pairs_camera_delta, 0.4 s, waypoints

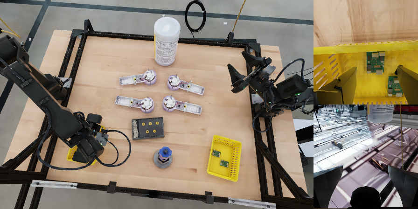R 293 -160 667, -65 -75 8, -74 61 -29, 80. L -258 149 752, -2 36 93, -20 91 -36, 44. Camera 790, 1 -37 -93

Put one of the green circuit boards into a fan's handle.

R: position x=+0 y=+0 z=+0 | L: position x=+0 y=+5 z=+12 rotation rx=+0.0 ry=+0.2 rz=+0.6 grip=-4
